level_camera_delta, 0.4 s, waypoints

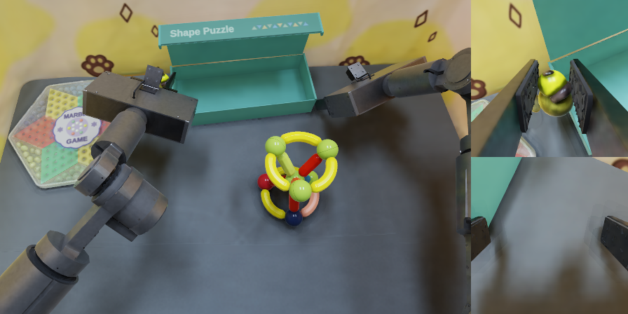R 225 616 430, -24 85 47, 89 -1 46, 94. L -145 532 417, 8 51 86, 95 21 -22, 24. Camera 647, -1 91 41, 100 1 0

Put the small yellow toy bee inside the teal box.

R496502497499499500500 L552517518499503499489
